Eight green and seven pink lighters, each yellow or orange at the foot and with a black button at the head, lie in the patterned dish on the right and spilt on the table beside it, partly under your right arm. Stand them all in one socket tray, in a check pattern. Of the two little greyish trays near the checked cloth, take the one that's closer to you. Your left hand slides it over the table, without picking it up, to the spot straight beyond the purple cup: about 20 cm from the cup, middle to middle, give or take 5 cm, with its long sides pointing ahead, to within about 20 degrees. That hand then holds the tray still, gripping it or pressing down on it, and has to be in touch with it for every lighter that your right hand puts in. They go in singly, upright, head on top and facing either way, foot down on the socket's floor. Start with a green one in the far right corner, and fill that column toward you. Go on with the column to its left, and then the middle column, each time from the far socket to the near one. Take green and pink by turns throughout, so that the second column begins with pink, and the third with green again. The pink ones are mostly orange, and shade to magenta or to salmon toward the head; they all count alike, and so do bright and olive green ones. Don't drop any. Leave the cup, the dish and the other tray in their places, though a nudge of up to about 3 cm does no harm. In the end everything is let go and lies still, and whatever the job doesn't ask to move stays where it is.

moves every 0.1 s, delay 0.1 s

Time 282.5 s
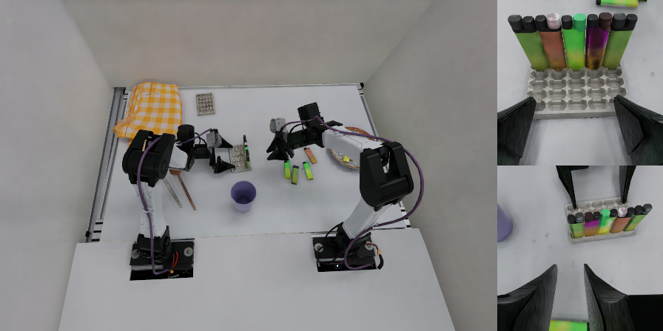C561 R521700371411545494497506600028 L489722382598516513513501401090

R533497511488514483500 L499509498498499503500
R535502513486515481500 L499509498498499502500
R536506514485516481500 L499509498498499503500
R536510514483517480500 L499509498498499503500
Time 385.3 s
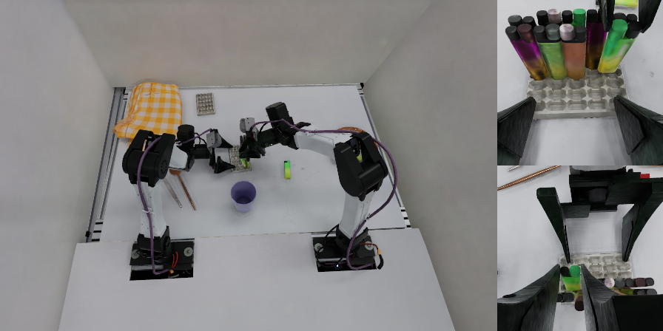C561 R495702373409540487487503599021 L489722382598516513513501401090

R497492506506496507490 L499510498497498503500
R496491505506496507490 L499510498497498503500
R496489505506496507490 L499510498497498503500
R496488505505496507490 L499510498497498503500
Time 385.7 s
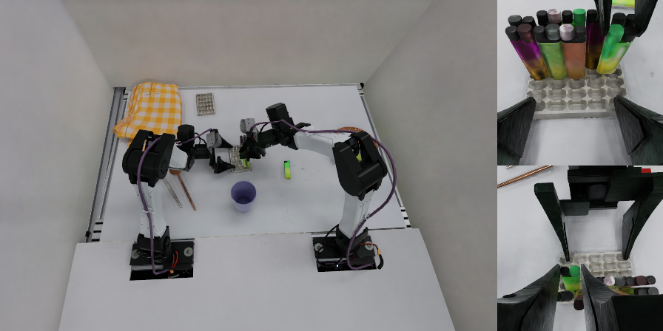C561 R495703373409540487487503599021 L489722382598516513513501401090

R496488505505496506490 L499510498497498503500
R496488505505496506490 L499510498497498503500
R496489504505496506490 L498510498497498503500
R496489503504497505490 L499510498497498503500
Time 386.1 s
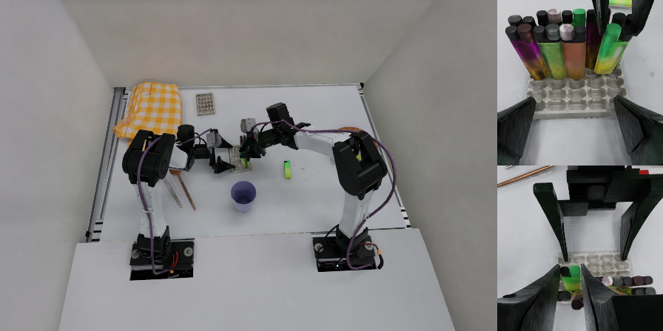C561 R495703373409539487487501599021 L489722382598516513513501401090

R496490502503498504490 L499510498497498503500
R497493502502499503490 L499510498497498503500
R498495502 L499510498497498503500
R499497502 L499510498497498503500
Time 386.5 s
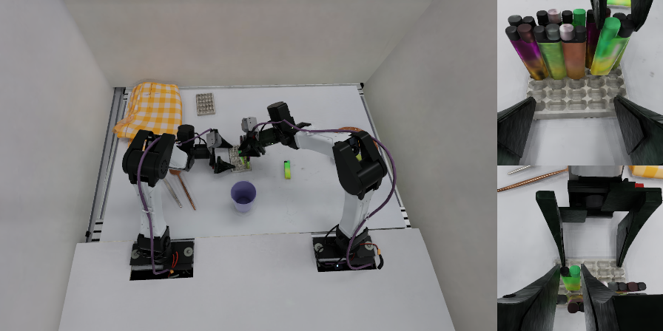C561 R494701374407535486484498599021 L489722382598516513513501401090

R500498501 L499510498497498503500
L499510498497498503500
L499510498497498503500
R500498501500500497490 L499510498497498503500
R499497501500500496490 L499510498497498503500
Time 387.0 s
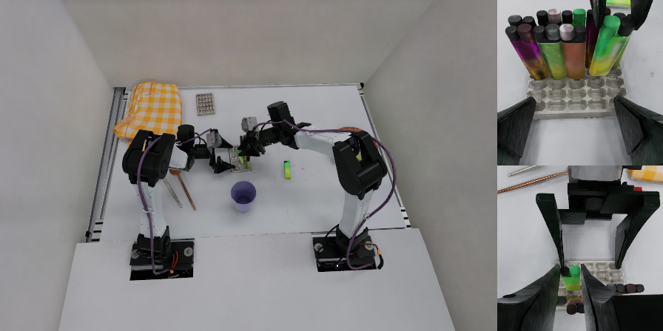C561 R494701374407535486484497599021 L489722382598516513513501401090

R501498501500501496490 L499510498497498503500
R504505500499501496490 L499510498497498503500
R506510498499501496490 L499510498497498503500
R505510499499501496490 L499510498497498503500
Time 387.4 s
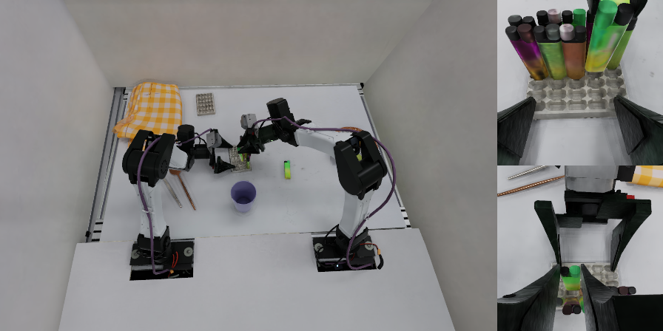C561 R493698375407535486483496599021 L489722382598516513513501401090

R505509500499501496490 L499510498497498503500
R504508499499502497490 L499510498497498503500
R503507500500502497490 L499510498497498503500
R503507500500502497490 L499510498497498503500
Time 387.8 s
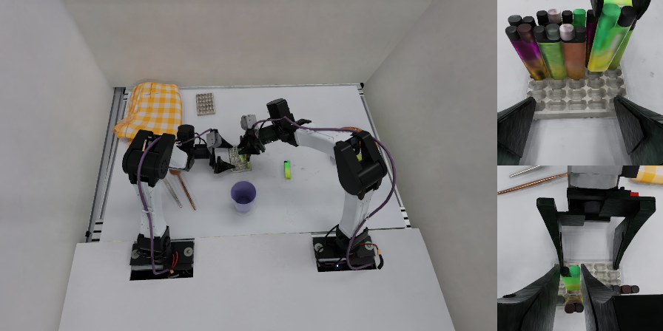C561 R494699375408536485483497598021 L489722382598516513513501401090

R503507501500502497490 L499510498497498503500
R503507500500502497490 L499510498497498503500
R503506499 L499510498497498503500
R503505498 L499510498497498503500
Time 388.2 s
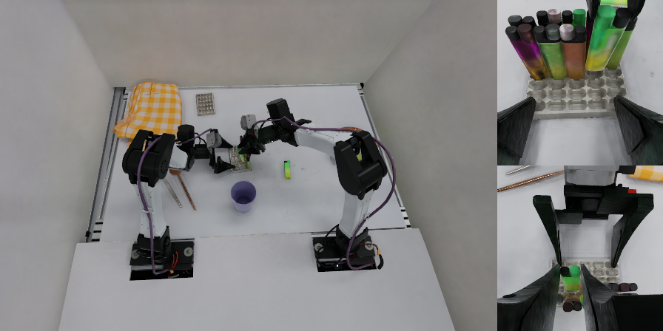C561 R494699375408537487484496599021 L489722382598516513513501401090

R502504498 L499510498497498503500
R502503497 L499510498497498503500
R501502497 L499510498497498503500
R501501498 L499510498497498503500
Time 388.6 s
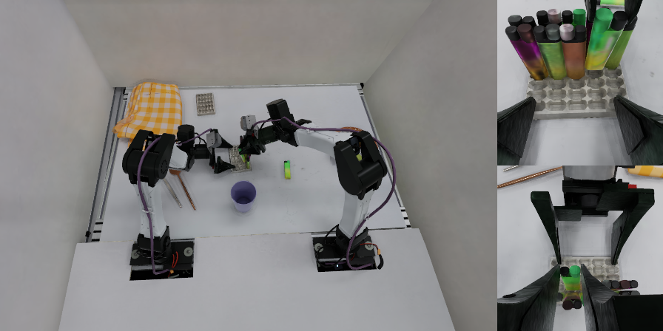C561 R494700375409538487485497599021 L489722382598516513513501401090

L499510498497498503500
R500498500 L499510498497498503500
R500498500 L499510498497498503500
R500498500 L499510498497498503500
R499498500 L499510498497498503500
R499498500 L499510498497498503500
R499498500 L499510498497498503500
L499510498497498503500
L499510498497498503500
L499510498497498503500
L499510498497498503500
L499510498497498503500
L498510498497498503500
R500500500 L499510498497498503500
R501502500 L499510498497498503500
R501503499 L499510498497498503500
R501505499 L499510498497498503500
R501506499 L499510498497498503500
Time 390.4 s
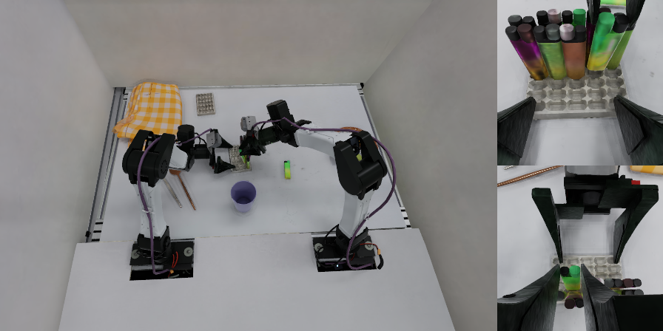C561 R495701375409539487485498599021 L489722382598516513513501401090

R500507500 L499510498497498503500
R499506500 L499510498497498503500
R499507500 L499510498497498503500
R499508500 L499510498497498503500
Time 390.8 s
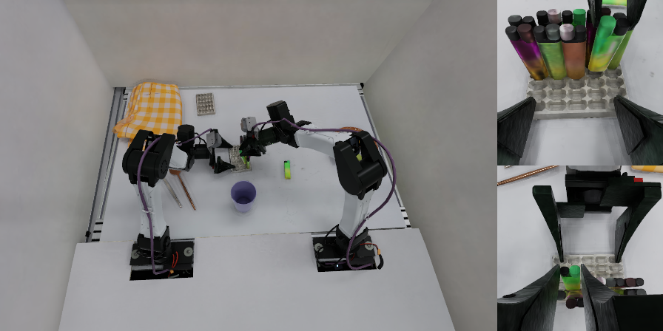C561 R495702375409539487485498599021 L489722382598516513513501401090

R498509500 L499510498497498503500
R498509500 L499510498497498503500
R498510500 L499510498497498503500
R499510500 L499510498497498503500
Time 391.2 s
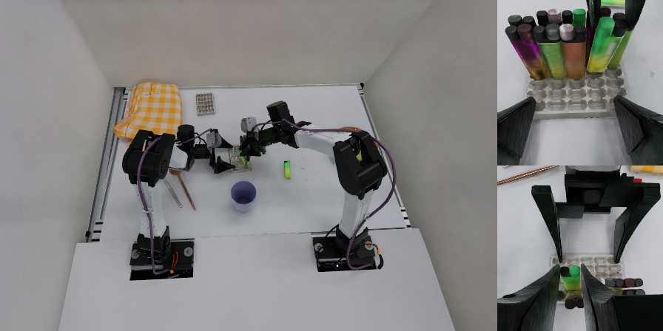C561 R495702375409538487485496599021 L489722382598516513513501401090

R499510500 L499510498497498503500
R499510500 L499510498497498503500
R499510499 L499510498497498503500
R499510499 L499510498497498503500
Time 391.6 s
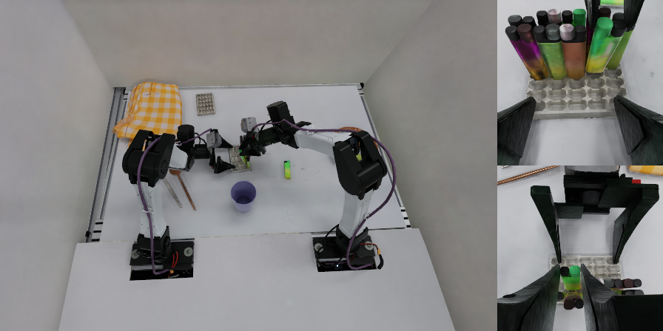C561 R495702375408538488485496599021 L489722382598516513513501401090

R499508499 L499510498497498503500
R499504499 L499510498497498503500
R500502499 L499510498497498503500
L499510498497498503500
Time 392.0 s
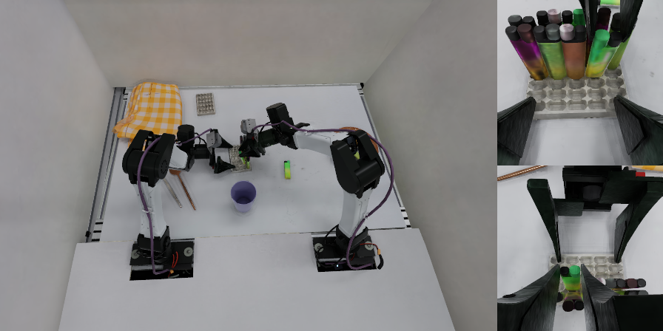C561 R495704375409538487485496599021 L489722382598516513513501401090

L499510498497498503500
L499510498497498503500
R500499499499500500514 L499510498497498503500
L499510498497498503500
L499510498497498503500
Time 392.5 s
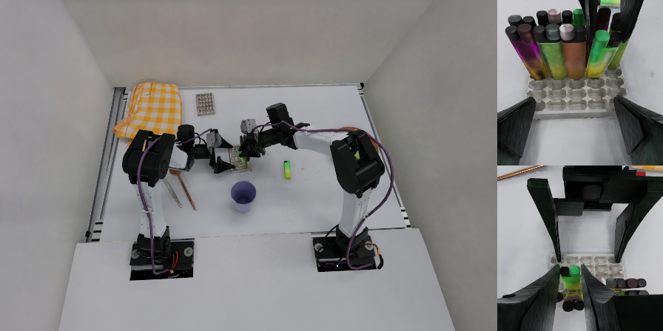C561 R495704375409538487485496599027 L489722382598516513513501401090

R500499499499500500493 L499510498497498503500
R500497499499500500492 L499510498497498503500
R501496499499500500493 L499510498497498503500
R502491499 L498510498497498503500
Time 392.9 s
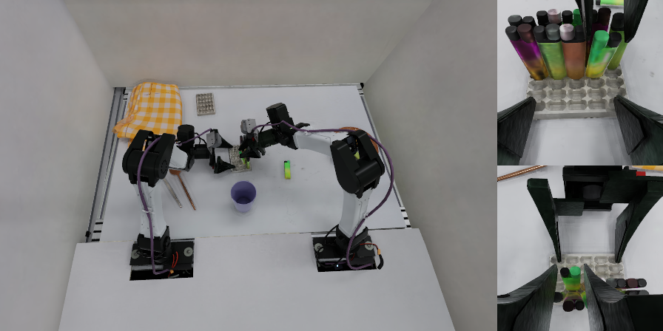C561 R495704375409538487485497599027 L489722382598516513513501401090

R504485500 L499510498497498503500
R509477501 L499510498497498503500
R514468504 L499510498497498503500
R524458507504499502500 L499510498497498503500
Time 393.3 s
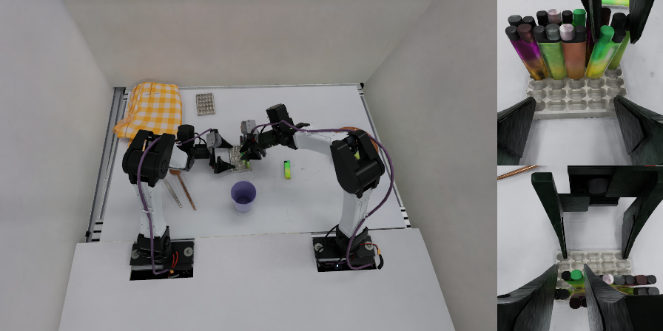C561 R496706373410540485485502599027 L489722382598516513513501401090

R533449510506499503500 L499510498497498503500
R540453511507502499509 L499510498497498503500
R543462510507505495509 L499510498497498503500
R538474506507506492508 L499510498497498503500
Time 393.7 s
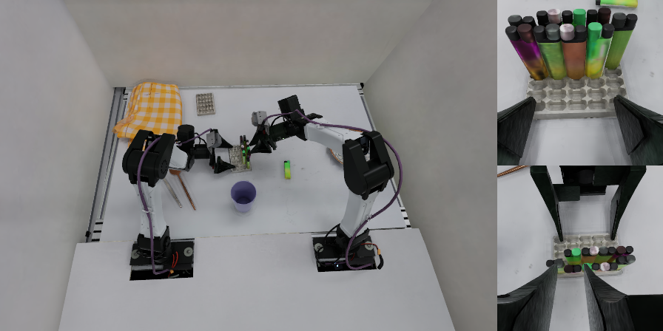C561 R506698378410542489489502599030 L489722382598516513513501401090

R540481507506508489500 L499510498497498503500
R543484510507510486500 L499510498497498503500
R543484512507510486500 L499510498497498503500
R546483515508510485500 L499510498497498503500
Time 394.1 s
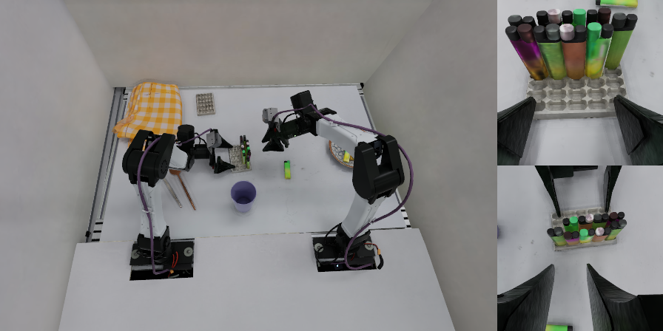C561 R517696379414550495496503600033 L489722382598516513513501401090

R547483516508510483500 L499510498497498503500
R545484514507509484500 L499510498497498503500
R547486513506508483500 L499510498497498503500
R549487512506508482500 L499510498497498503500
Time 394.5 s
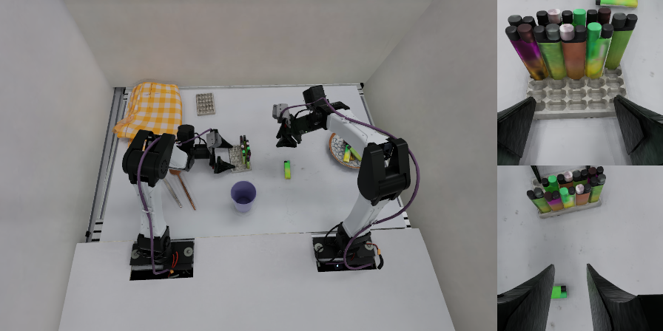C561 R530696383421562505507501600033 L489722382598516513513501401090

R548487512506507482500 L499510498497498503500
R549489512505507481500 L499510498497498503500
R551490512504507481500 L499510498497498503500
R549491512503506481500 L499510498497498503500
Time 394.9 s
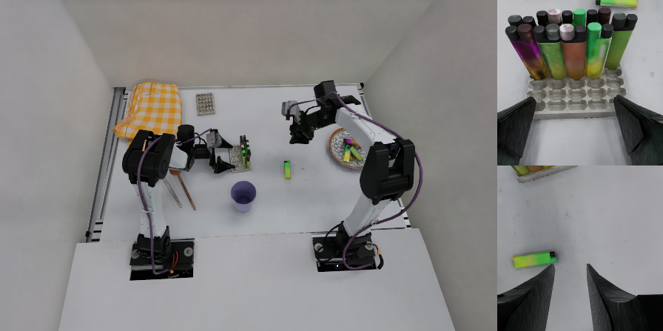C561 R542695386432573512515498599033 L489722382598516513513501401090

R550494511501506480500 L499510498497498503500
R552498511499505480500 L499510498497498503500
R551502510498505480500 L499510498497498503500
R552505509497504480500 L499510498497498503500
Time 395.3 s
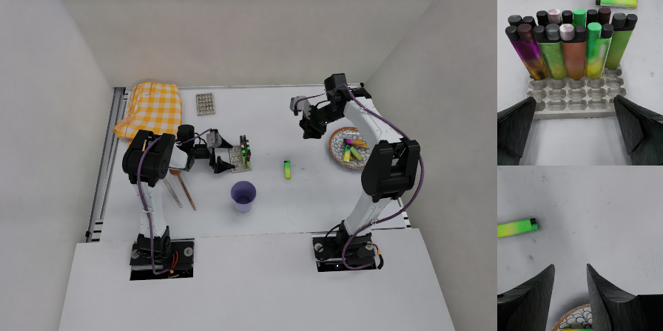C561 R555694391445582517521494598033 L489722382598516513513501401090

R554506508496504479500 L499510498497498503500
R552504509496503479500 L499510498497498503500
R553506509495503479500 L499510498497498503500
R553508508494503479500 L499510498497498503500
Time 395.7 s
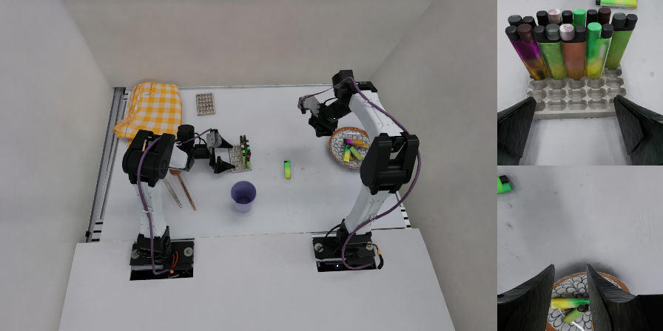C561 R568697395460590516525494597033 L489722382598516513513501401090

R552508506494502480500 L499510498497498503500
R553510506493502480500 L499510498497498503500
R553510506492501479500 L499510498497498503500
R551510506492501480500 L499510498497498503500
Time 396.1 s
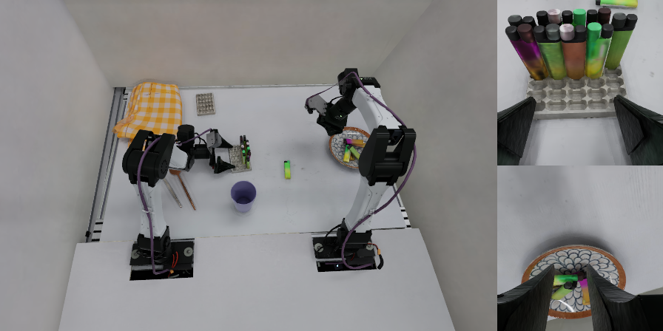C561 R581701398476596512528495596033 L489722382598516513513501401090

R548509505492500481500 L499510498497498503500
R544507502492499483500 L499510498497498503500
R539504502493499485500 L499510498497498503500
R533501501494499487500 L499510498497498503500
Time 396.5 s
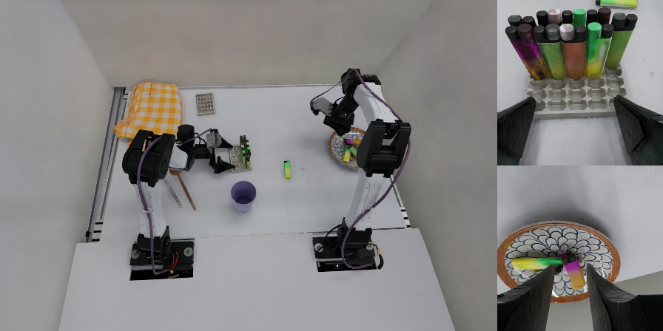C561 R593706402490599506530498595033 L489722382598516513513501401090

R528500499494498488500 L499510498497498503500
R524498499495498490500 L499510498497498503500
R520496498496498492500 L499510498497498503500
R515498497497498494500 L499510498497498503500
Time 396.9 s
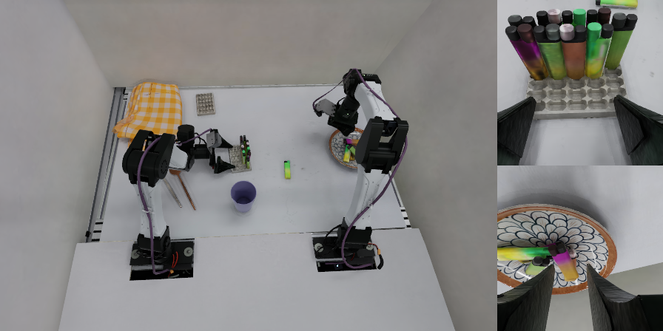C561 R599709403497600502530499595033 L489722382598516513513501401090

R511500497498498495500 L499510498497498503500
R510502497498499495500 L499510498497498503500
R509504497498499496500 L499510498497498503500
R509505496498499496500 L499510498497498503500
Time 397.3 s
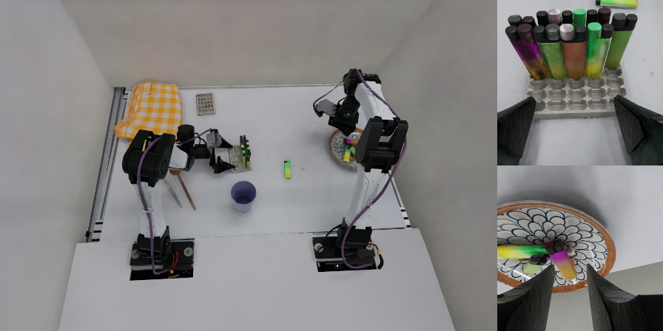C561 R600709403498600502529499596033 L489722382598516513513501401090

R509507496498499496500 L499510498497498503500
R508505496498499496500 L499510498497498503500
R508502497498499496500 L499510498497498503500
R508500498499499496500 L499510498497498503500
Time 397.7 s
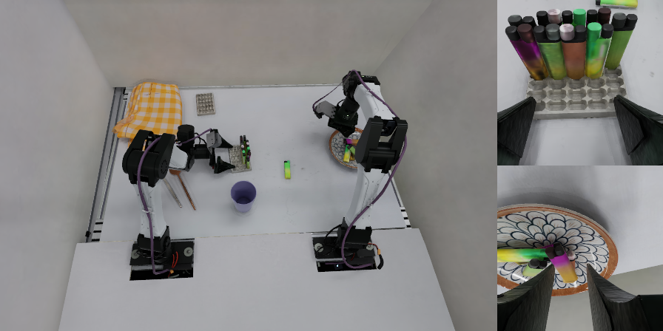C561 R600711403499600501529499596033 L489722382598516513513501401090

R508499497498499496500 L499510498497498503500
R508500497498499497500 L499510498497498503500
R509500496498499497500 L499510498497498503500
R507500497498499497500 L499510498497498503500
R505500497498499498500 L499510498497498503500
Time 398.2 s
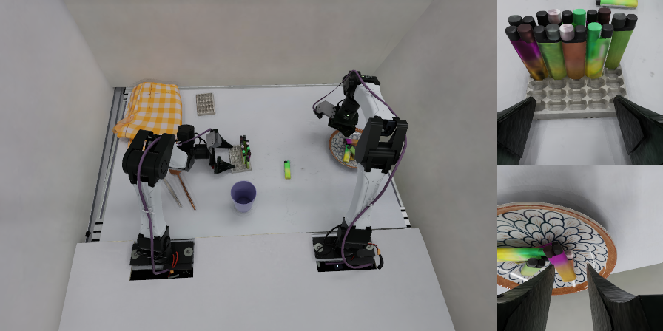C561 R601711403500600501529499596033 L489722382598516513513501401090

R503500497 L498510498497498503500
R501499498 L499510498497498503500
R500498499 L499510498497498503500
L499510498497498503500
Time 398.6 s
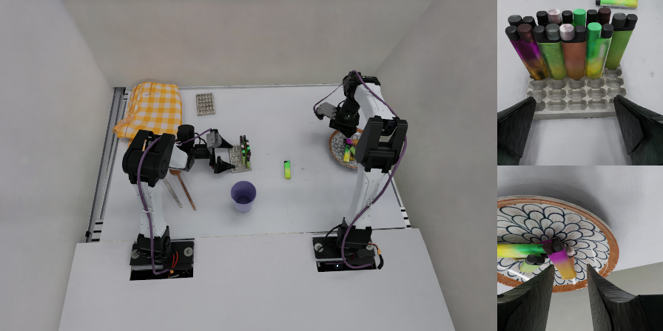C561 R602711402502600499528500596033 L489722382598516513513501401090

R500498501 L499510498497498503500
R500498502 L499510498497498503500
R500498502 L499510498497498503500
R499498503 L499510498497498503500
R499498502 L499510498497498503500
R499498502 L499510498497498503500
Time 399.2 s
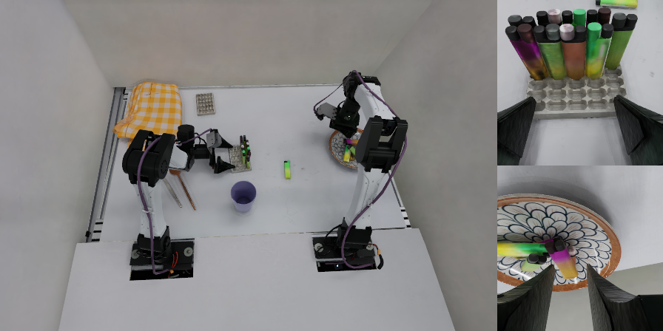C561 R602711402502600499528501596033 L489722382598516513513501401090

L499510498497498503500
L499510498497498503500
R496497497499495497500 L499510498497498503500
R494495494497491494500 L499510498497498503500
R493493492495489492500 L499510498497498503500
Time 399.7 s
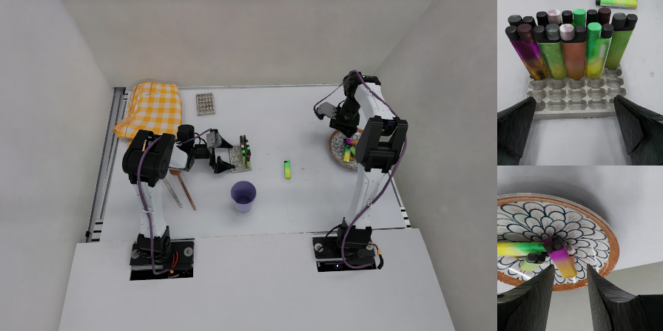C561 R602711402502600499527500596033 L489722382598516513513501401090

R491493491496490493500 L499510498497498503500
R488491488494487492500 L499510498497498503500
R488488485493484490500 L499510498497498503500
R491489485493486491500 L499510498497498503500
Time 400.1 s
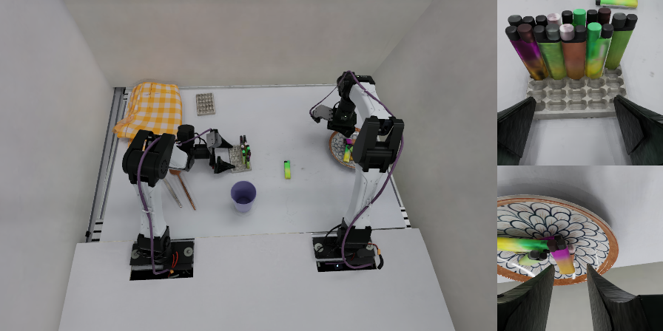C561 R600710402509600496518502598033 L489722382598516513513501401090

R494489486495490493500 L499510498497498503500
R498489490498495496500 L499510498497498503500
R501489491499498497500 L499510498497498503500
R500489492 L499510498497498503500
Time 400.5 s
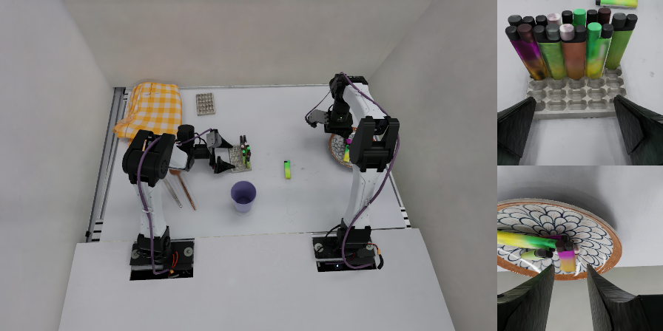C561 R598710400515599493510506599033 L489722382598516513513501401090

R500490492 L499510498497498503500
R499490493 L499510498497498503500
R498492496 L499510498497498503500
R498495499 L499510498497498503500
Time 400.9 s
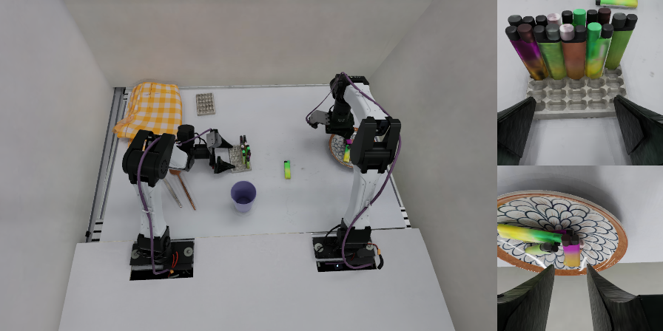C561 R598708398516598492509506599034 L489722382598516513513501401090

R498500500 L499510498497498503500
R499503500 L499510498497498503500
R500503500 L499510498497498503500
R500503500 L499510498497498503500
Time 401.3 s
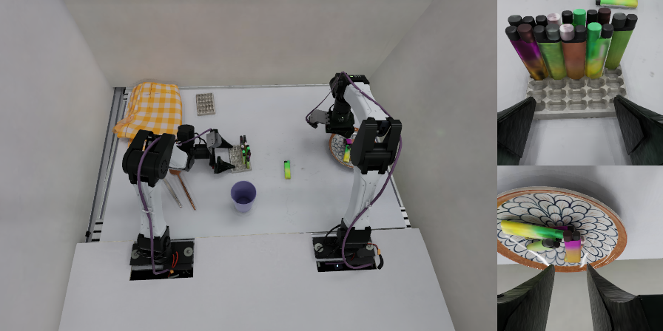C561 R598707398517598493509506599034 L489722382598516513513501401090

R500502501 L499510498497498503500
R500502501 L499510498497498503500
R500502501 L499510498497498503500
R500502501 L499510498497498503500
R500502501 L499509498497498503500
R500502501 L499510498497498503500
R500502501 L499510498497498503500
R500502501 L499510498497498503500
R500502501 L499510498497498503500
R500502501 L499510498497498503500
R500502501 L499510498497498503500
R500502501 L499510498497498503500
R500511500 L499510498497498503500
R500519500 L499510498497498503500
R500520500 L499510498497498503500
R500518501 L499510498497498503500
R500515504 L499510498497498503500
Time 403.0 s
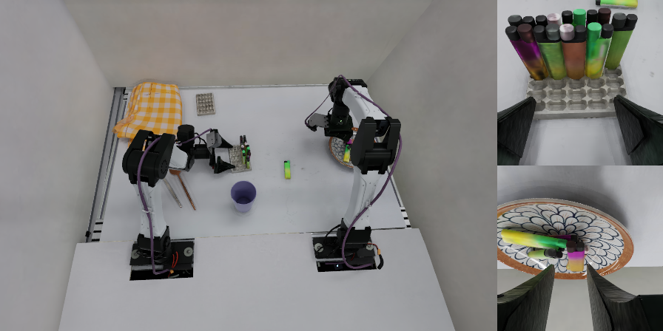C561 R598711397517598492509507599034 L489722382598516513513501401090

R500516502 L499510498497498503500
R501514502 L499510498497498503500
R500513502 L499510498497498503500
R500513501 L499510498497498503500
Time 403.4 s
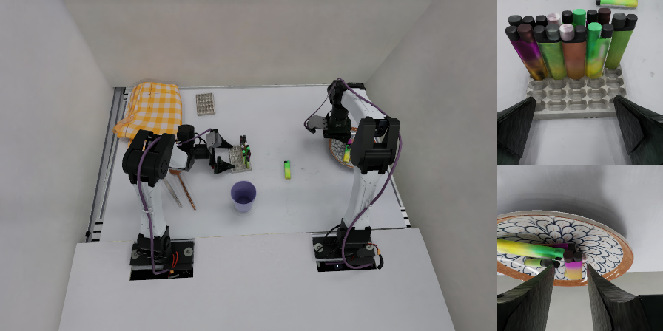C561 R598714397517598493509506599034 L489722382598516513513501401090

R501514501 L499510498497498503500
R501514500 L499510498497498503500
R500513500 L499510498497498503500
R500512499 L499510498497498503500
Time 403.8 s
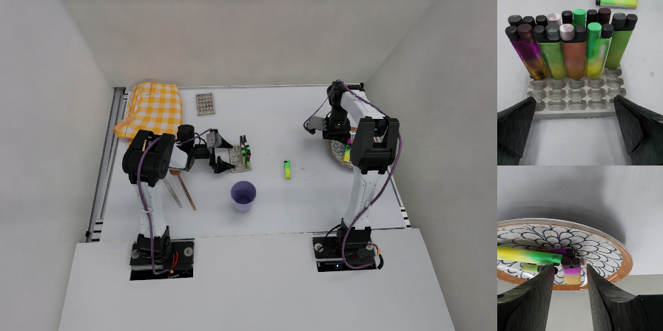C561 R598716398517598494509505600034 L489722382598516513513501401090

R500511499 L499510498497498503500
R501509499 L499510498497498503500
R501508499 L499510498497498503500
R501508498 L499510498497498503500
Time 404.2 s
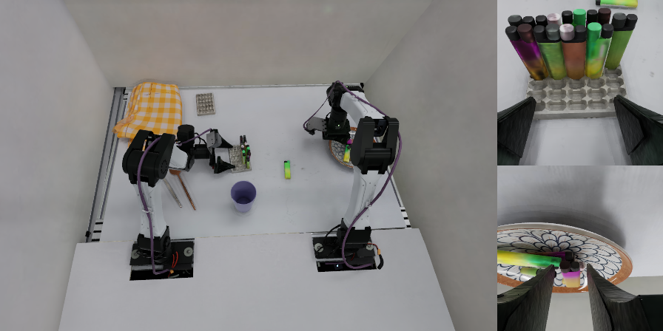C561 R598717398517598494509504600034 L489722382598516513513501401090

R501507498 L499510498497498503500
R501507498 L499510498497498503500
R501504499 L499510498497498503500
L499510498497498503500
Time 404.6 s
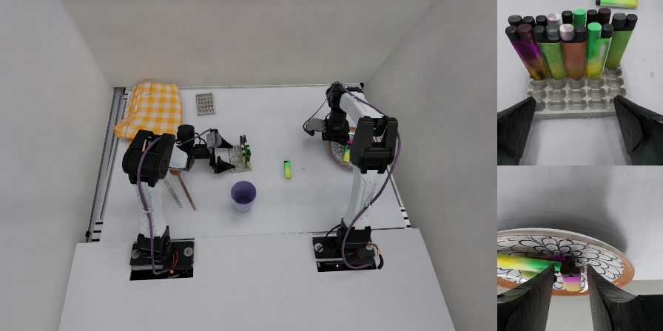C561 R598719398517598493508506599034 L489722382598516513513501401090

L499510498497498503500
L499510498497498503500
L499510498497498503500
R500500500500500500475 L499510498497498503500
R500500500500500500475 L499510498497498503500
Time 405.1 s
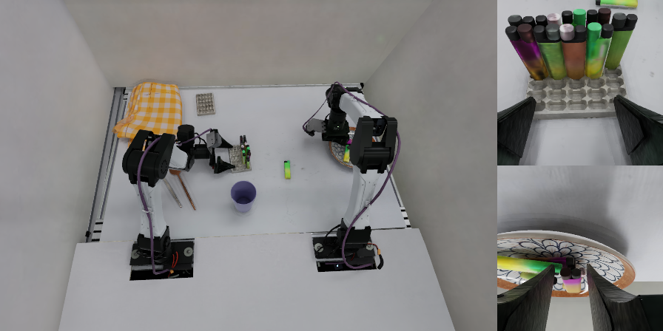C561 R598719398517598493508506599031 L489722382598516513513501401090

R500500500500500500480 L499510498497498503500
R500499500500500500488 L499510498497498503500
R500499500500500500488 L499510498497498503500
R500499500500500500488 L499510498497498503500
R500494500 L499510498497498503500
R500489500 L499510498497498503500
R500476500 L499510498497498503500
R500463500 L499510498497498503500
